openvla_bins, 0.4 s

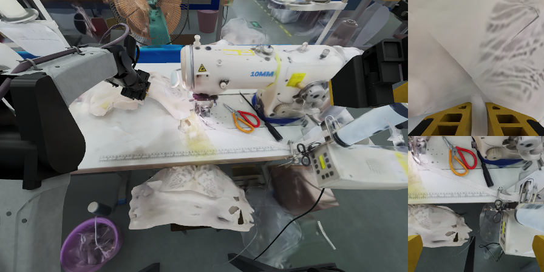R 243 -60 228, -8 8 99, 100 -4 8, 94. L -234 -170 605, -3 6 100, 35 -93 7, 9. Camera 459, 5 -55 -83

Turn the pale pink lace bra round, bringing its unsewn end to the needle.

128 128 128 128 128 128 255 127 123 120 129 128 143 10
